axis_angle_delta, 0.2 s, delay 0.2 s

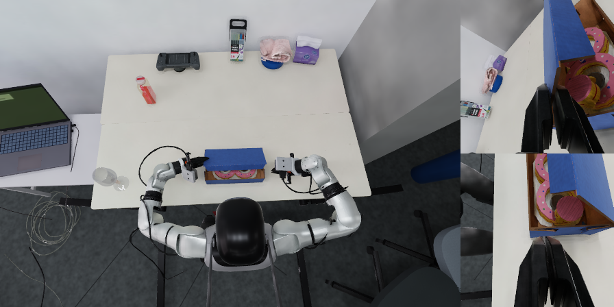R 238 -152 143, 5 67 -74, 100 -7 1, 0. L 294 107 141, 29 -91 -28, -68 0 -73, 2. Camera 34 27 1016, 31 -1 -95, -4 -100 0

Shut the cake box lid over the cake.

right position: 1.1 -0.7 2.2; rotation: -0.20 0.22 -0.95 2.8
left position: -1.4 0.2 -2.1; rotation: 0.03 -1.00 0.00 16.6; gripper: 0.0
